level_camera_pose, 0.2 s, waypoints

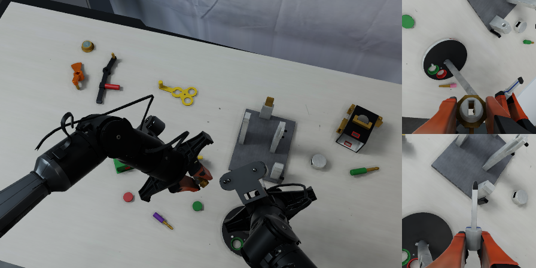R 130 722 204, 16 83 53, 90 -34 27, 12. L -4 685 230, 61 79 -3, 70 -52 48, 25. Camera 895, 0 91 42, 100 0 0
R532681301516583553590466527012 L499671307561579497570448548025

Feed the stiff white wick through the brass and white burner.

R527679297515580558584459536000 L499671307561579497570448548000
